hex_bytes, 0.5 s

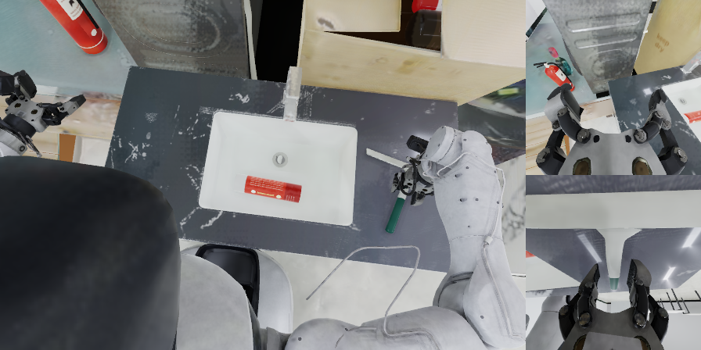R 389 872 169, -7 99 -16, 93 0 -37, 52. L -455 641 367, 35 24 90, 93 -1 -36, 120. Camera 1051, 0 97 24, 100 0 0

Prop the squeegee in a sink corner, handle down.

8017F9804800800800FFF800800800800800800000
